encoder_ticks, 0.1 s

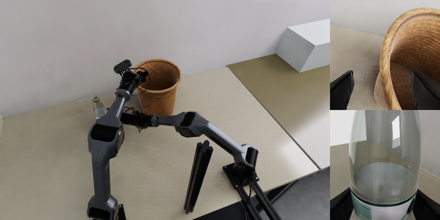R joints 50 153 -118 -17 -19 16, 476 236 114, 60 78 -20, 79 -61 1, 65. L joints -32 114 -110 21 47 -51, 507 54 261, 73 -13 -67, 12 -94 31, 65. Camera -294 176 948, 63 -23 -75, -33 -94 1
2616,3791,700,1855,1826,2232,65,1684,3349,796,2287,2585,1466,65

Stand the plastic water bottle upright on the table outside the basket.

2616,3820,694,1866,1788,2223,59,1684,3349,796,2287,2585,1466,65
